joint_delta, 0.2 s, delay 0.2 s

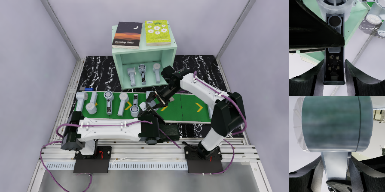R joints 31 99 79 -67 -53 85, 192 -2 221, -38 71 -60, -82 -55 -13, 38. L joints -87 98 87 -74 -52 54, 175 13 255, 80 -1 -61, -40 74 -54, 30. Camera -117 8 853, 51 1 -86, 1 -100 -1

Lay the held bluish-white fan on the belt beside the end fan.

R501498500509503494462 L501503502497505501529
